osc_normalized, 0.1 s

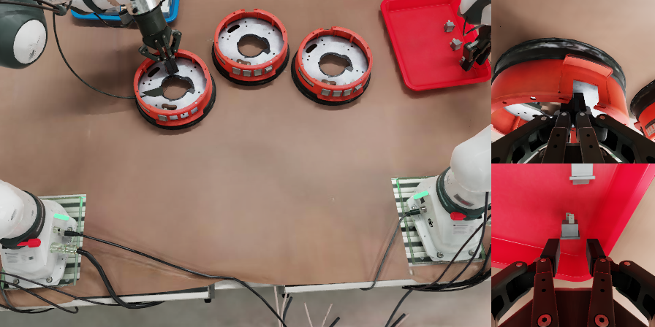R 401 -702 39, -13 -7 -99, 37 -93 2, 33. L 435 181 48, -44 -23 -87, 49 -87 -2, 0. Camera -249 8 1085, 34 -2 -94, -7 -100 0

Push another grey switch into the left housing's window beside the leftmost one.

[0.002, 0.001, -0.012, 0.000, 0.000, 0.000, 0.19, 0.000, 0.000, 0.000, 0.000, 0.000, 0.000, 1.00]
